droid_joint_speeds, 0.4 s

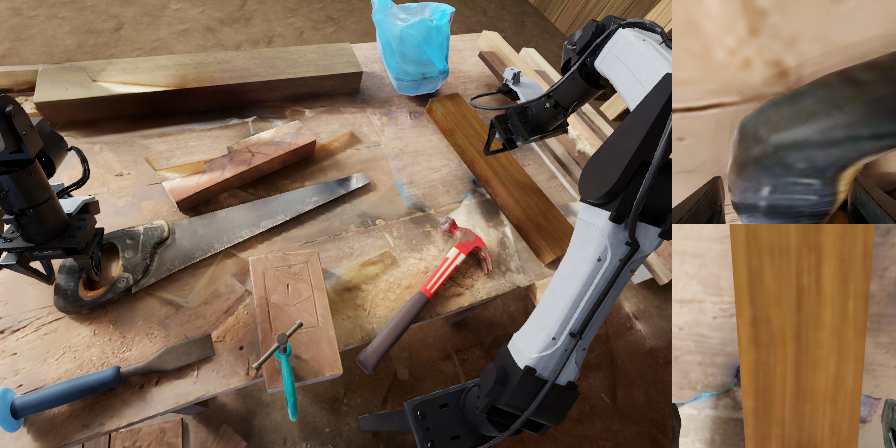R joints -33 132 120 -69 -8 -42, 420 -526 96, 20 4 -98, 16 -99 -1, 98. L joints -2 131 97 -77 -1 4, 343 272 18, -35 4 -93, -11 -99 0, 61. Camera 53 1 567, 46 -24 -85, -26 -96 13

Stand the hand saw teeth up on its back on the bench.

[-0.01, 0.02, 0.02, 0.00, 0.00, -0.01, 0.00, 0.00, 0.00, 0.00, 0.00, 0.00, 0.00, 0.39]
